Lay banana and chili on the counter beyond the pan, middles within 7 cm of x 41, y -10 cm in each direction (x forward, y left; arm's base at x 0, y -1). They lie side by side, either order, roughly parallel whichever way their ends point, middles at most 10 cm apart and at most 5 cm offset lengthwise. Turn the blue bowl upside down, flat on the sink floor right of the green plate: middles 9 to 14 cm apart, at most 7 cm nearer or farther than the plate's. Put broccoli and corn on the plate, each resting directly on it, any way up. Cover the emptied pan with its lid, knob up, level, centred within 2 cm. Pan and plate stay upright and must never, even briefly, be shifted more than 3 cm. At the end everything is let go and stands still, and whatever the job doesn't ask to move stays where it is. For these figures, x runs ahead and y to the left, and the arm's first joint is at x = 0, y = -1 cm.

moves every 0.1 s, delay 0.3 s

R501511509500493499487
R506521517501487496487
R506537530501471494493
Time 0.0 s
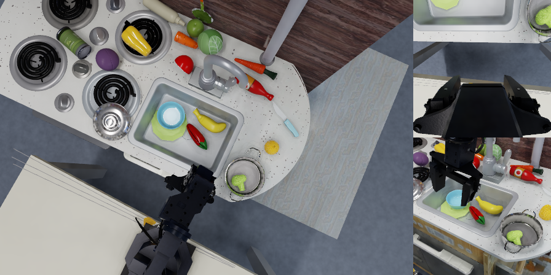C584 R488672243481598492411486544056

R508545539502459491500
R506550541501454490500
R506549542502450490500
R506548539501456491500
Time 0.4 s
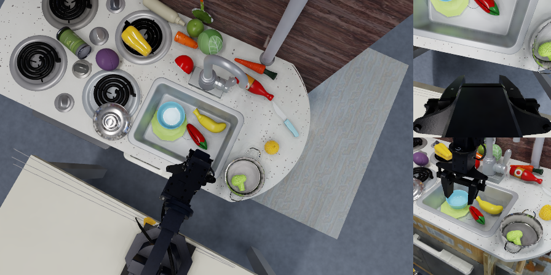C584 R489682253489599492402490518044

R506546537501462492500
R505535528500474495500
R505524520500485496500
R506510511501493497500
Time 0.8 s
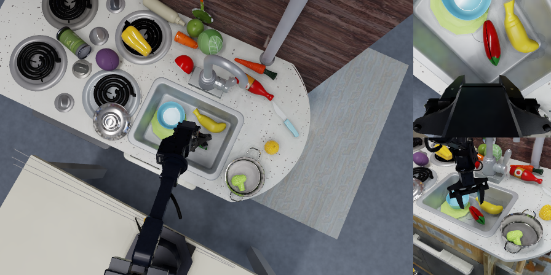C584 R491700268506600494408503460044

R505502503
R505498501
R505497502
R505497501
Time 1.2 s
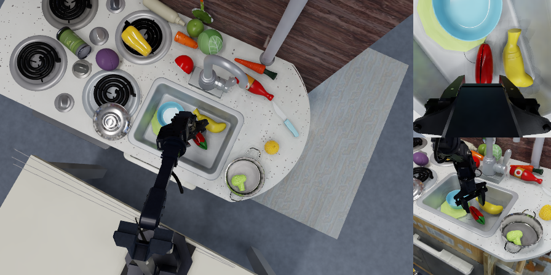C584 R491712276512599497422508438044

R505497501
R504498501
R503498501
R502498500
hold
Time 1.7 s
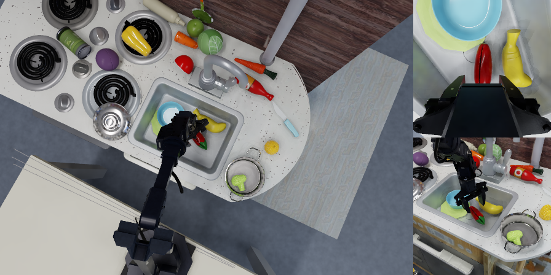C584 R492712276513599497423508437044

hold
R500512498503501504500
R500526495506503507500
R501528495504504505500
R503529492500503503500
R502520498
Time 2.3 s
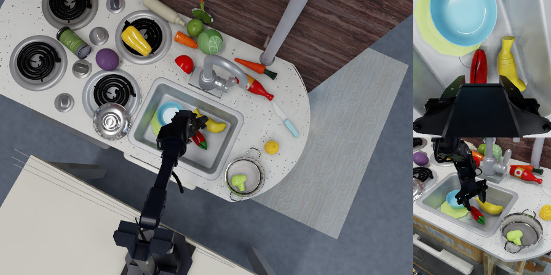C584 R492713279511599504424511436044

R502515500500501501500
R502508500500501501460
R501504498499501501460
R501503497499502501471
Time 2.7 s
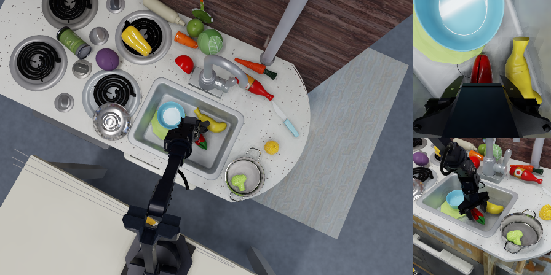C584 R492722278508599507423511437044

R501502497499501501471
R501502497499501501471
R501503497
R500502497
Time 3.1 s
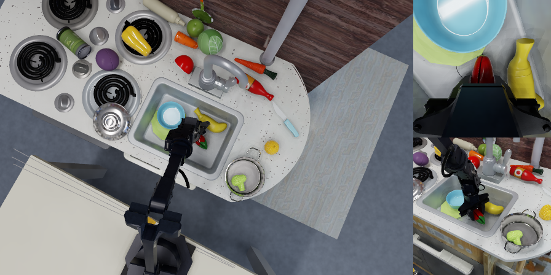C584 R492723278507599507423510437030

R500502498
R501502499
R500501499
hold
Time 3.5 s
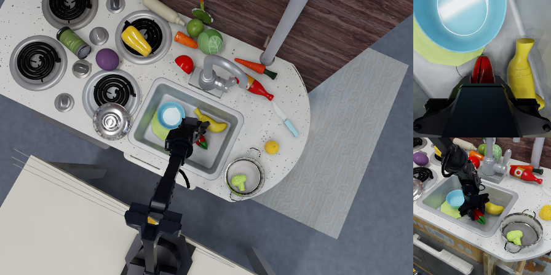C584 R492723278507599507423510437030

hold
R499494498
R498488495499501500490
R501477496
R502468497501501500490
R514455493503505499490
R526449484502508499490
R541445492503512499490
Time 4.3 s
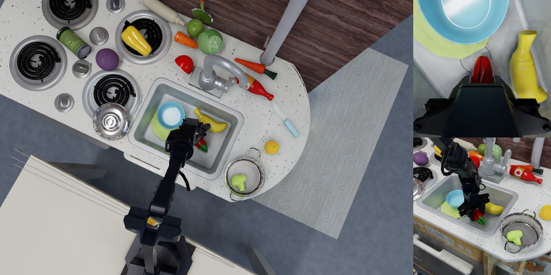C584 R493720276506600504422507438030

R550445503504515498490
R557458520504517498490
R558469529503518499490
R555488532501516499490
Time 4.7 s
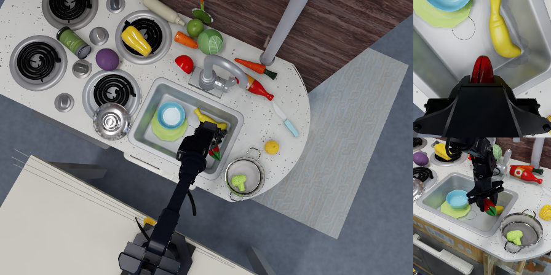C584 R501705270506600501416505447030

R552502531500514500490
R538519524500510499490
R526532517501508497490
R511532508500504498490
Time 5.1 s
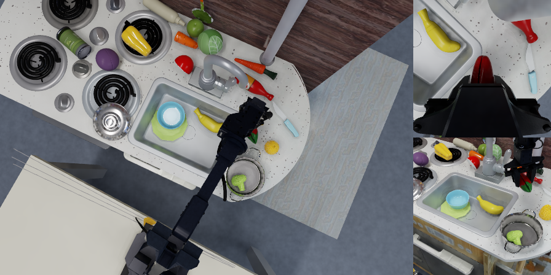C584 R524692281508600503406509467030

R502527502499501500490
R501516501
R500510501
R500502502501500499514
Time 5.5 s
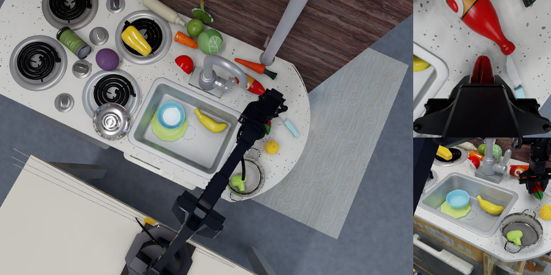C584 R535703288508600501403508479030

R500501501500500499510
R500500501500500499508
hold
R500497501
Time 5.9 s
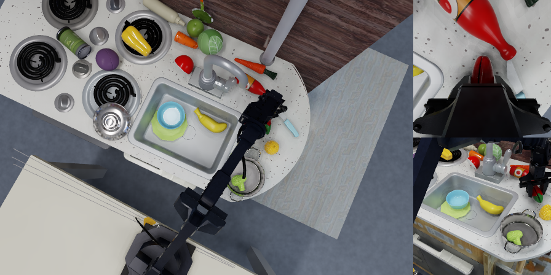C584 R536707288508600502403509479035

R500497501
R500498501
R499498501
R499499501
hold
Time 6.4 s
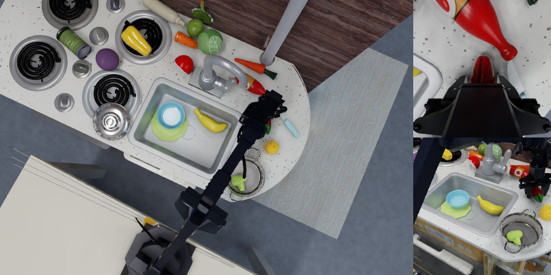C584 R536708288508600502403509479039

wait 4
R500491501
R500481502501500499500
R495474500501497499500
R488468498500493498500
R472472491501483495508
R457482485502475492508
R443497488502467490505
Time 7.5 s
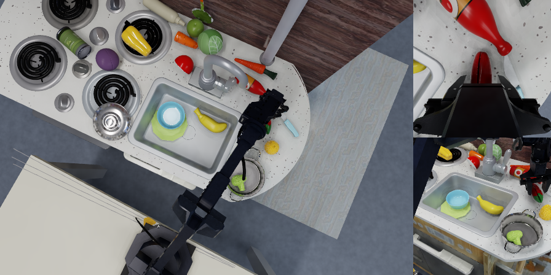C584 R536702288510599503403510479039

R436508492501462488500
R444519499499468491500
R455523508499476494500
R471520509500484496500
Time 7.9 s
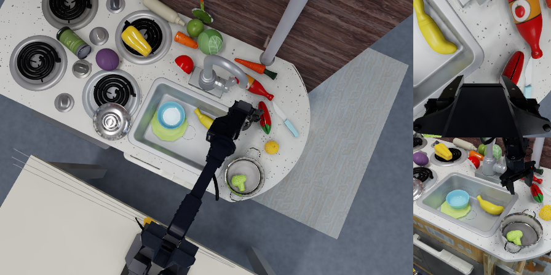C584 R520698282521597510418523447047

R480517506499488498500
R488519502498491498500
R494521501499493498500
R496514500499497500500
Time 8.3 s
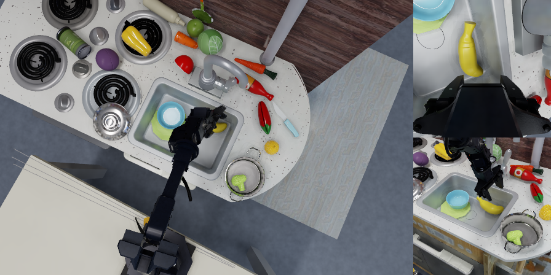C584 R504705285526595519442531425047

R497506498
R498501500
hold
R499501500
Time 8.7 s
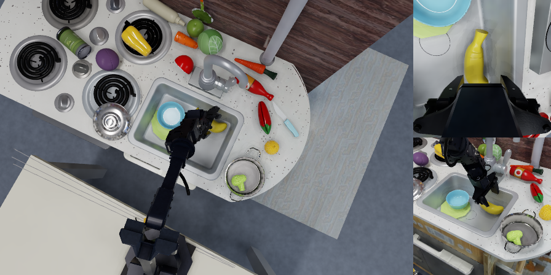C584 R503711285527594520448531421047

R499501500
hold
R498512497503500503500
R496523494507500506500
R500525496505501505500
R504522502503501503500
R506515504
R506512502
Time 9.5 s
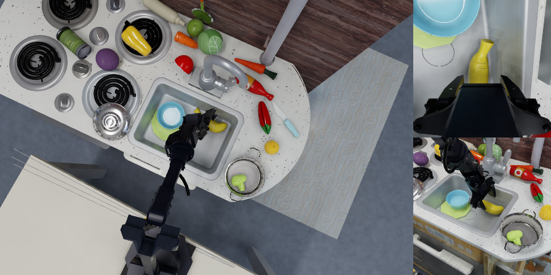C584 R500716285522594527449534421047

R505506501500502500460
R505502501501501500460
R504500501501501500467
R503500500500501500470
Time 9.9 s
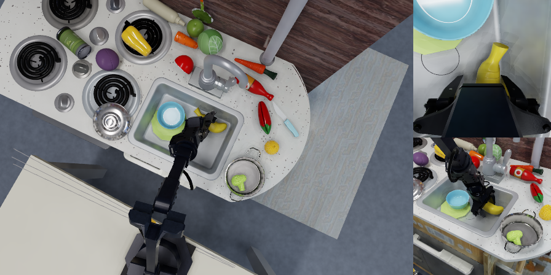C584 R500723285519594527448533422040

R503500500500501500470
R503500500500501500470
R503500499
R502500500
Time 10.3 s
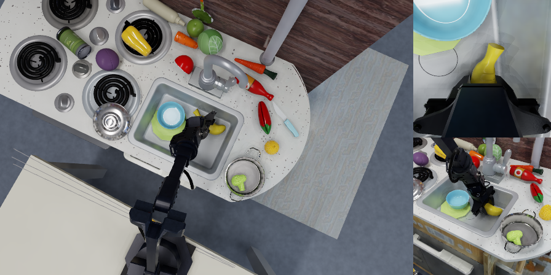C584 R500723285519594528447534422031

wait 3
R497493498
R493489495499499500490
R491473491500505500490
R490457488501511500490
R504445489503525499490
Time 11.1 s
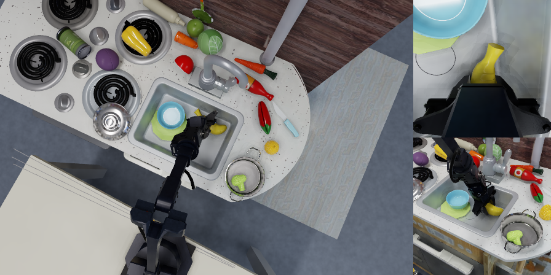C584 R501722285520594527447534423031

R516440492504534498490
R538460497503540498490
R556479504502543498490
R555496502500535499490
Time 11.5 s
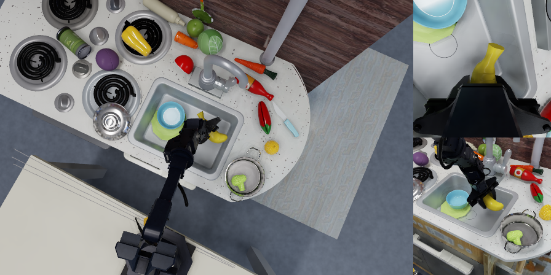C584 R502707279526595518426531440031

R546508501500524500490
R528514501500513500490
R517517502501507500490
R508515502
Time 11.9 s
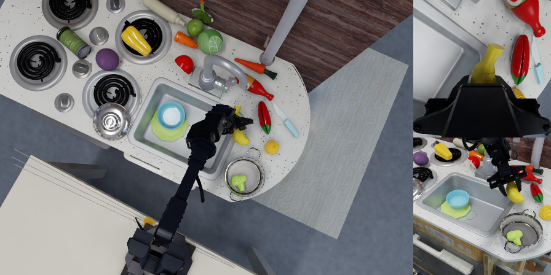C584 R520699280533594505407534485031

R505511502
R502505501500499499514
R501500501500500499510
R500500500500500499507
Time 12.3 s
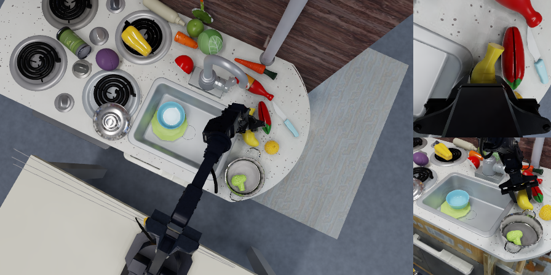C584 R526706280533594501406533494031

hold
R498501500
R498501501
hold
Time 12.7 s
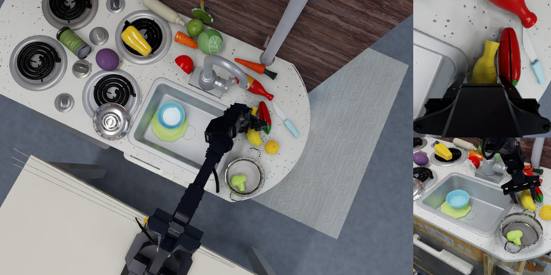C584 R527706281534594501406534495040

hold
hold
hold
hold
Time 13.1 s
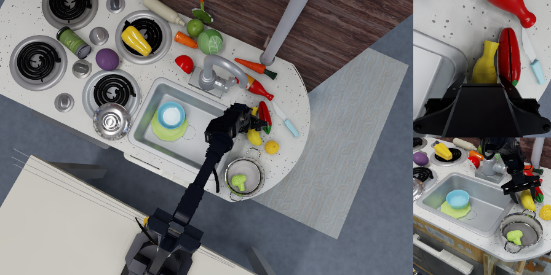C584 R528706281535594502406535495040

R496493502500499501500
R492488503
R490480501500500501500
R487475500500501503500
R475477498498511509500
R464483495495520515500
R457493495491527521484
R454501493488531525484
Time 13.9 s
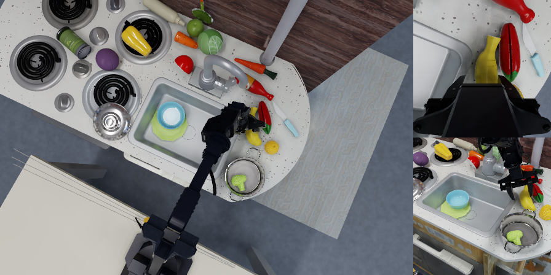C584 R524701279530595497405530499040

R458504494487533526491
R462506495486534527500
R464506499487533527500
R462508501486533528500
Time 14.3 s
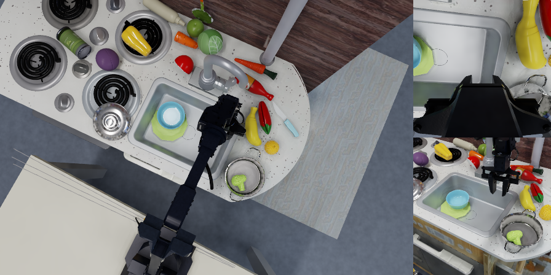C584 R506698276493597478408502538025

R465509506486534527500
R465510511486534527500
R463513513487531525500
R462517515488528523500
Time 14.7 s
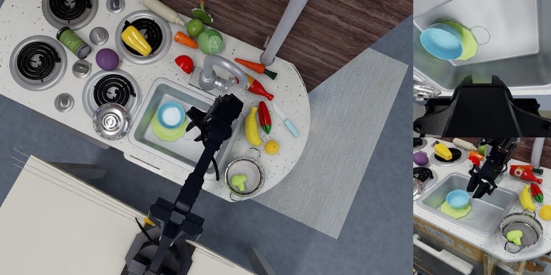C584 R489700278445580477441482579025

R477519509493520516500
R491521502496512510500
R497512500498506505500
R499504499
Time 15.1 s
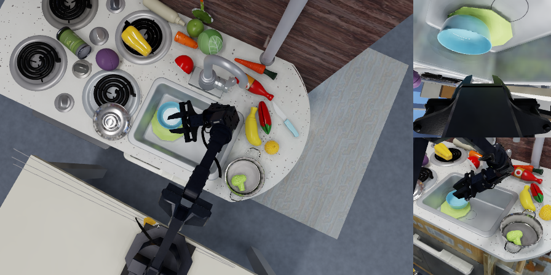C584 R476705283415553498488485598025

hold
hold
hold
R497506498503500503500
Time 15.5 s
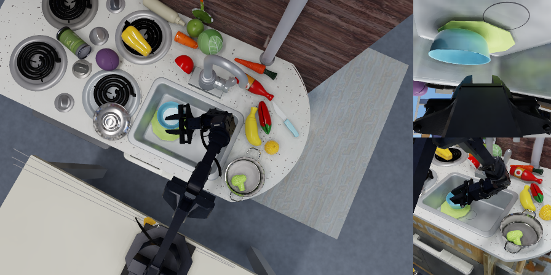C584 R474710283412547502496489599025

R495514494504500505500
R497517497502500503500
R500516502
R501512504
R501509503
R501504502502500500476
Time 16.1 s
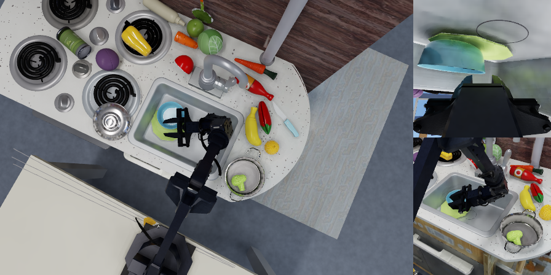C584 R472715282410543503496485599025

R501501502502500500476
R501500502501500500489
R501500502501500500495
R501500501501500500495
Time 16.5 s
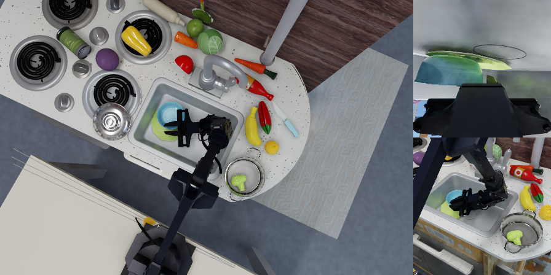C584 R472718282410543503496485599009

R501500501500500500495
hold
hold
hold
hold
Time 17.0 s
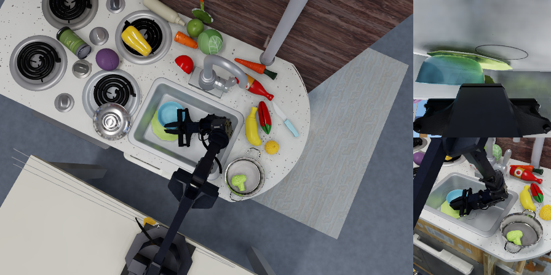C584 R472718282410543503496485599006

hold
R499493498
R499487497499500501495
R500481495498500497495
R503477495497501491495
R509481493494502477495
R514488492491504465495
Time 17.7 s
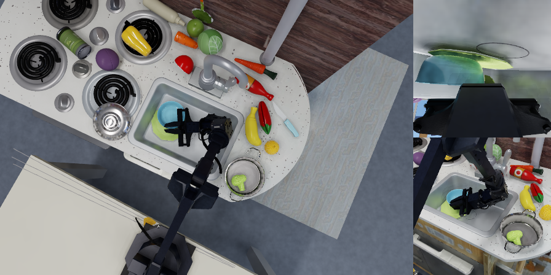C584 R472717282410543503497485599006

R516491492490505460495
R516493493489505457495
R514495493489504457495
R513495495490504457495
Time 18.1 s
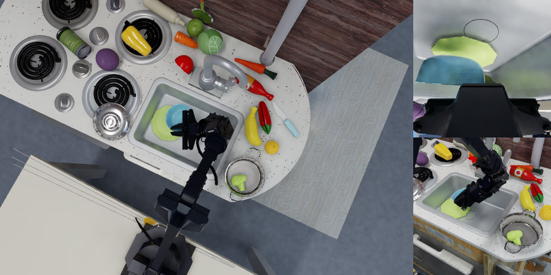C584 R478712280427568502500497600006

R512497495488504457495
R511499496487504458495
R511500496487504458495
R511501494487504458495
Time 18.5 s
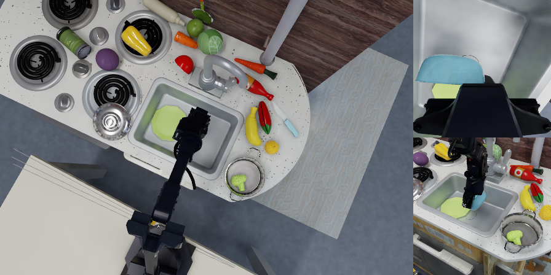C584 R487712276490599486517515597006

R511503494486503459495
R512504494486504460495
R510509495488503465496
R509512496490503470496
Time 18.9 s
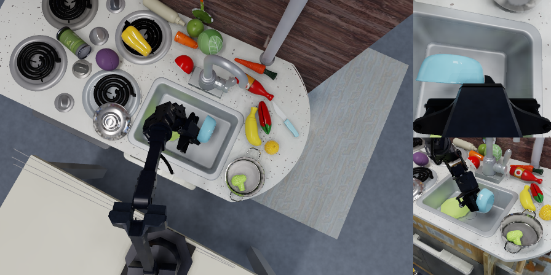C584 R493712273547581465537518591006

R504514498494502481496
R500516500497500491496
R499513501499499496496
R500511502
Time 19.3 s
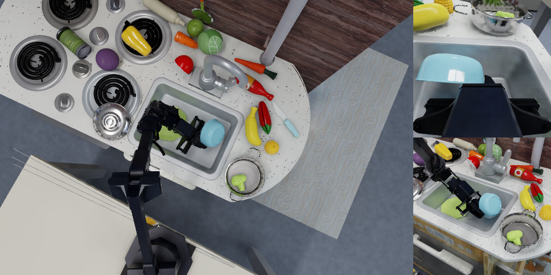C584 R498716270575545451550512586006

R500505502501499499514
R499501501500499500512
R499500500500499500508
hold
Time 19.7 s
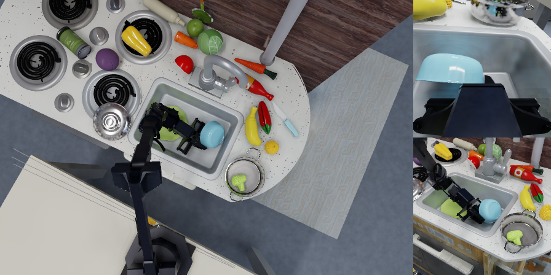C584 R498720270577539450551510586007

hold
hold
R490500505504500507500
R481500510508500513500
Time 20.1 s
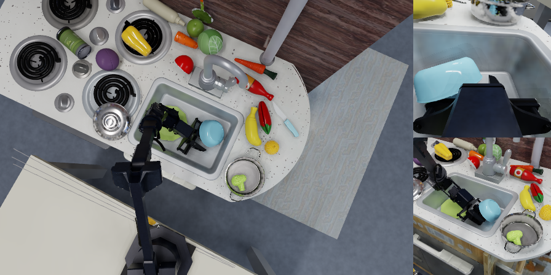C584 R498721270577539450551510586016

R476498512510500515500
R475497514511499516500
R478497514510499514500
R481497513509499513500
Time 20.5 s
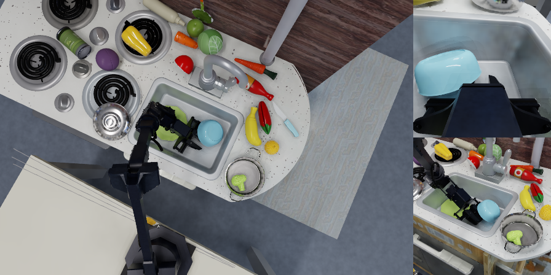C584 R495722271573547452550511586016

R490497508505499508500
R497496504502500502500
R499497501
R499498501
